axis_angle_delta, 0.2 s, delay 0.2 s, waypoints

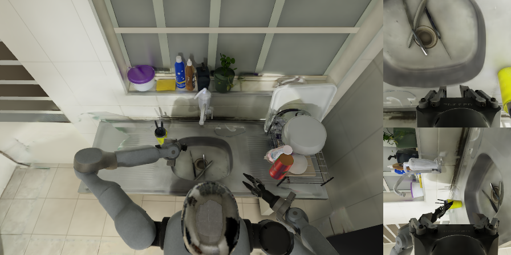R 303 -205 193, 69 70 -17, -12 -12 -99, 85. L 530 122 111, 53 -17 -83, 19 98 -8, 29. Camera -101 30 1287, 54 3 -84, 3 -100 -2

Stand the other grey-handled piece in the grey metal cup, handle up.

right position: 0.0 0.0 0.0; rotation: 0.37 -0.55 -0.75 0.2; gripper: 8.6
left position: 0.6 -8.6 -8.2; rotation: 0.18 0.85 0.50 17.7; gripper: 2.8
